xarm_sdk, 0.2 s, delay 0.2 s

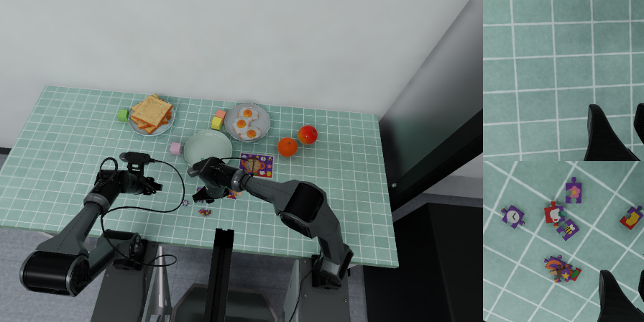R 188 62 61, 6 4 -100, 52 -86 0, 25. L 193 288 88, 33 -2 -94, -5 -100 1, 29. Camera -153 -37 979, 46 3 -89, 9 -100 2
right.set_servo_cartesian([187.9, 61.9, 60.8, -179.9, -3.8, 31.1])
right.set_gripper_position(216)
left.set_servo_cartesian([193.3, 287.9, 87.8, 179.7, -19.5, -2.6])
left.set_gripper_position(247)

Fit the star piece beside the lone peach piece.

right.set_servo_cartesian([150.8, 98.9, 47.4, -179.8, -1.0, 40.1])
right.set_gripper_position(213)
left.set_servo_cartesian([194.1, 300.1, 80.1, 180.2, -19.6, -0.8])
left.set_gripper_position(256)
